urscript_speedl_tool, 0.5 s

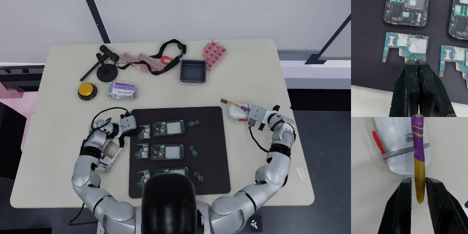R 314 913 391, -19 80 57, 35 -49 80, 15. L -173 946 325, 65 75 13, 21 -1 -98, 0. Camera 989, -2 92 38, 100 2 0

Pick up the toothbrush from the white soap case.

speedl(in_tool([0.002, 0.000, 0.000, 0.00, 0.00, -0.01]), a=5) # right
rq_move(255) # right
speedl(in_tool([0.000, 0.000, 0.000, 0.00, 0.00, 0.00]), a=5) # left
rq_move(255) # left
